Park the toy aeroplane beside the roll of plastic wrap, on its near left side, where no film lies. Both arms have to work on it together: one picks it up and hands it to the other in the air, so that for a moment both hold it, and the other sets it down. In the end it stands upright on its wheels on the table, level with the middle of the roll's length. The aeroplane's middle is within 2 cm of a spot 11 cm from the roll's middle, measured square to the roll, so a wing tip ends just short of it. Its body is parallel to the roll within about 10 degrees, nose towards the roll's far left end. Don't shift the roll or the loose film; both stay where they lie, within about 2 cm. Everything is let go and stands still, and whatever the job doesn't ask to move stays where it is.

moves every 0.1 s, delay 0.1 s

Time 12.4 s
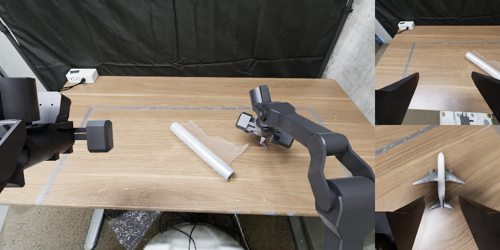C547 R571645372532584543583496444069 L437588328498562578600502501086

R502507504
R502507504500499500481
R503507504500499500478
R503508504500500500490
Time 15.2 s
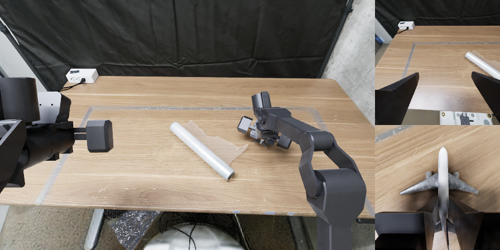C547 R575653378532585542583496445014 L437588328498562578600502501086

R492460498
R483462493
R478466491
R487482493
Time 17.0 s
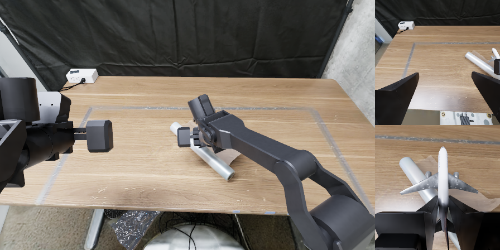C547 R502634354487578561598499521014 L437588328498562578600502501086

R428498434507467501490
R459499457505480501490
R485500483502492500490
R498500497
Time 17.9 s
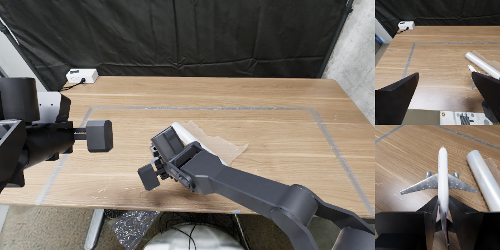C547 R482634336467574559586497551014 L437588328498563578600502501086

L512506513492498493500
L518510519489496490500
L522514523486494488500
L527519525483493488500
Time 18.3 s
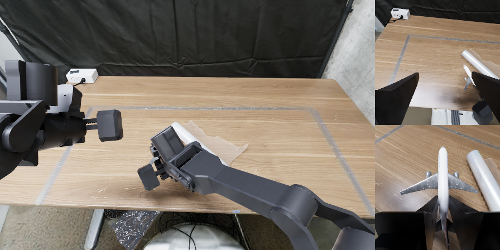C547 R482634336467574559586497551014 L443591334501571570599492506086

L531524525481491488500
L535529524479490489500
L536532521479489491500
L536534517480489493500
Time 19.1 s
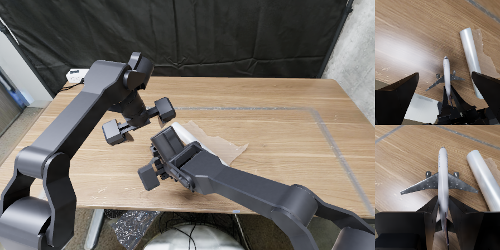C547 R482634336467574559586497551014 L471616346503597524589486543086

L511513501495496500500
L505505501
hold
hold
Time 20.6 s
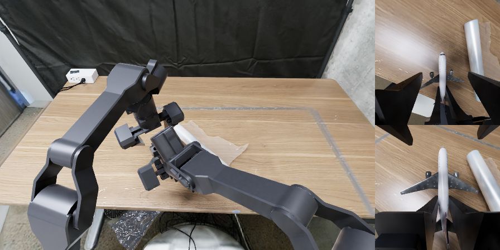C547 R482634336467574559586497551014 L473621347502598520588489547054

L500510502500500500509
L500508502
L500507502500500500480
L500505502500499500479
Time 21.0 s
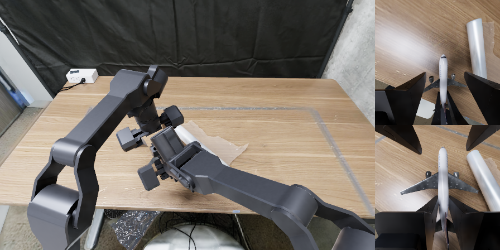C547 R482634336467574559586497551014 L473625348502598520587489547051

L500507501500499500490
L500507501499500500510
L500506501
L500504501
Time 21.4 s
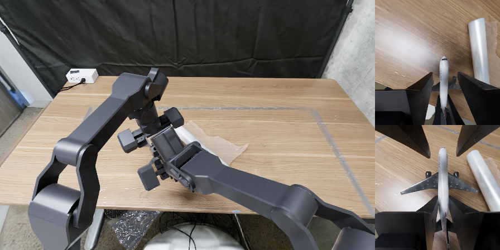C547 R482634336467574559586497551014 L473627349501598519587489548041

L500505501
L501504501
L501503500
L501504500500500500492
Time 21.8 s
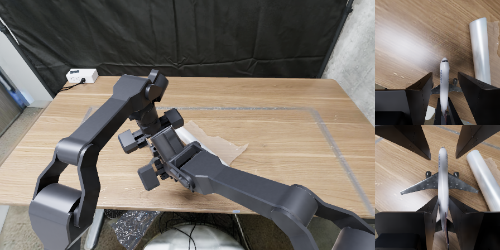C547 R482634336467574559586497551014 L473629349501598519587489548041

L500504501500500500492
L500504501
L500504501
L501505501
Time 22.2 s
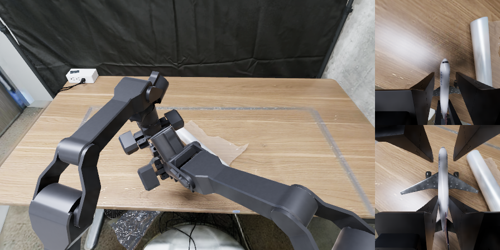C547 R482634336467574559586497551014 L473630349501598519587489548032

L501505501
L500503500
L500502500500500500475
L501501500500500500475
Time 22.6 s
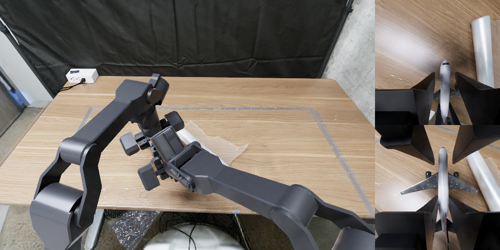C547 R482634336467574559586497551014 L473632349501598519587490548019

L501500500500500499488
L501500500501500499494
L500500500500500500494
L500500500500500500494
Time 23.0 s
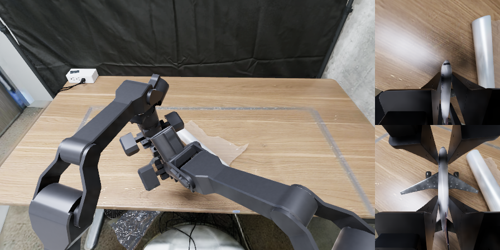C547 R482634336468574559586497551014 L473632349501598519587489548014

hold
hold
hold
hold
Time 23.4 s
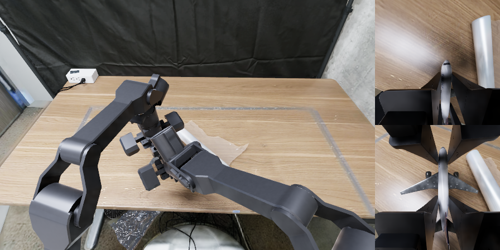C547 R482634336468574559586497551014 L473632349501598519587489548014

hold
R500500499500500500539
R500499499500500500539
R500499499500500500532
R501500500500500500511
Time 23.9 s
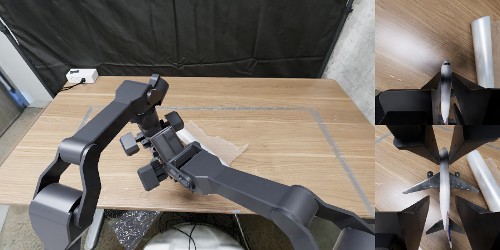C547 R482633336467574559586497551056 L473632350502598519587489548014

R504493495
R507486490
R511477484
R513474480
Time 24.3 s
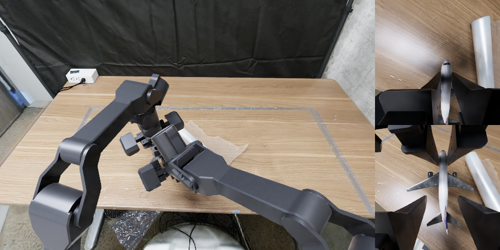C547 R484628332467574559586498551051 L473632350502598519587489548014

R516471480
R518472480
R520478483
R519482486
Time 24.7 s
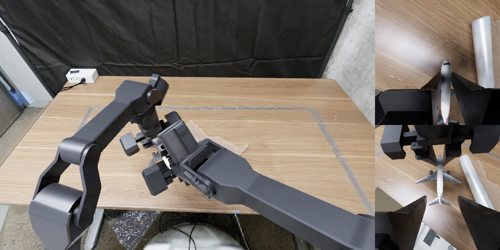C547 R491617325467573559586498551051 L473632350502598519587489548014

R511491493
R504497498
hold
hold
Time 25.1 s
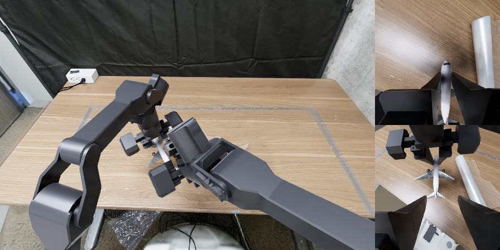C547 R494614323467573560586498550051 L473632350502598519587489548014

L506511503497497498490
L517536509491491493490
L524556512486485489490
L520551509487487491490
L510524504493494496490
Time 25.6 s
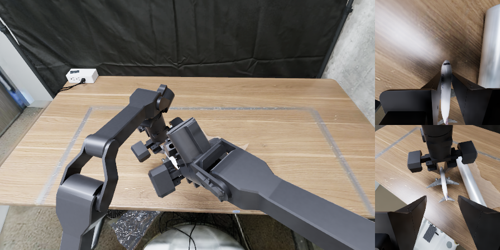C547 R494614323467573559586498550051 L479647352509599507578489561014

L502504502
L500498501
hold
hold
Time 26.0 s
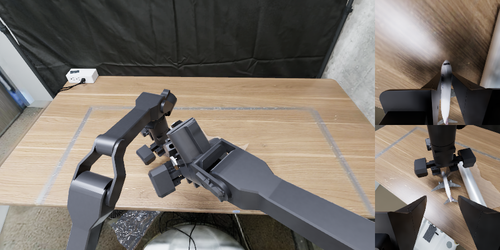C547 R494615323467573559586498551051 L481651352510599503576490564014

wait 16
L500503499
L500504500
L500506500
L500505500
L499506500
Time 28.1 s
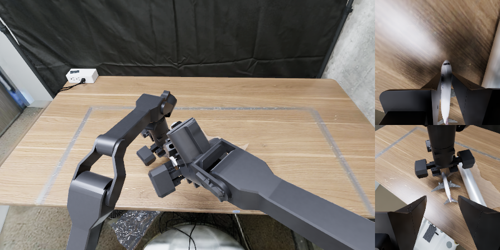C547 R494615323467573559586498551051 L481652352510599504576490564014

L499505499
L500504499
L500505500
L500504501
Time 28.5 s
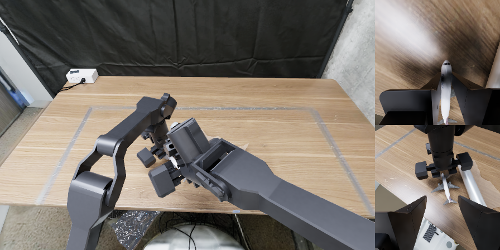C547 R494615323467573559586498551051 L481654352510599503576490564014

L499503500
L500505499
L500506500
L500503501
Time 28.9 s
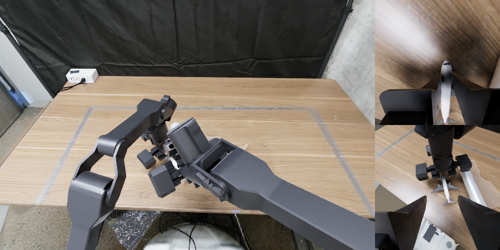C547 R494615323467573559586498551051 L481656352510599504576490564014

L500502500
hold
hold
hold
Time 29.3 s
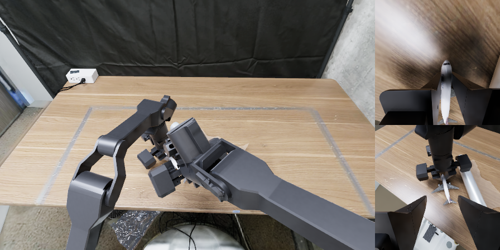C547 R494614323467573559586498551051 L481656352511599504576489564014

hold
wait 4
L500500500500500500534
L500500500500500500534
L500500500500500500528
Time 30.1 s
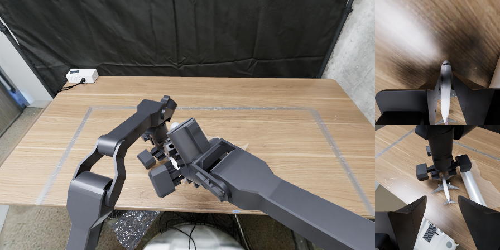C547 R494614323467573559586498551051 L481657352510599503576490564041

L500498500501500500507
L500488501
L500479501502500499500
L501463501508500497500
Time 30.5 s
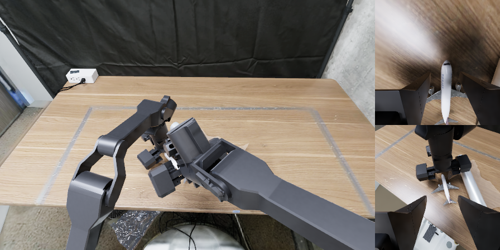C547 R494614323467573559586498551051 L481654352510599504576490564047

L500453499513499495500
L499450496516500494500
L497452493516500494500
L498472494510500497500
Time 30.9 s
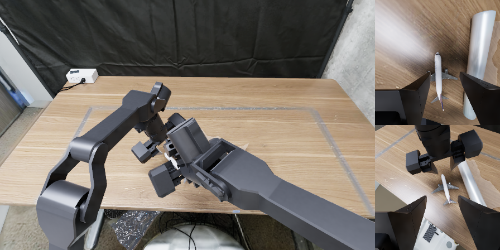C547 R494614323467573559586498551051 L480636351517596523574472561047

L500490498504500499500
hold
hold
L500498501
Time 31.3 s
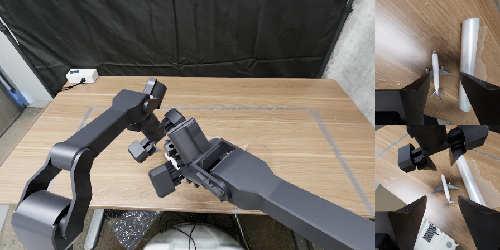C547 R494615323467573559586498551051 L480633351518595526574469560047

L500498501
L500498501
hold
hold
hold
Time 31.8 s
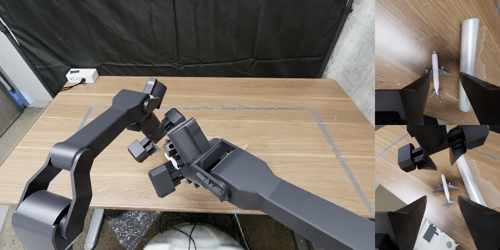C547 R494615323467573559586498551051 L480633351518595526574469560047

hold
hold
hold
hold
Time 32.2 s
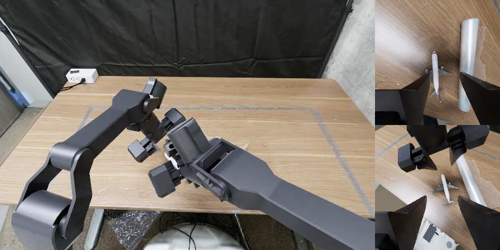C547 R494615323467573559586498551051 L480633351519595526574469560047

hold
hold
hold
hold
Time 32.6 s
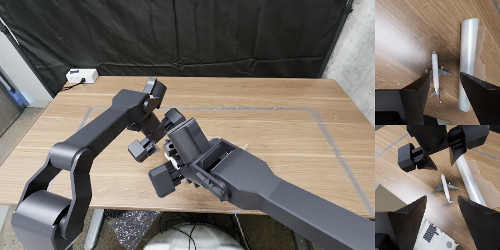C547 R494615323467573559586498551051 L480633351519595526574469560047

done
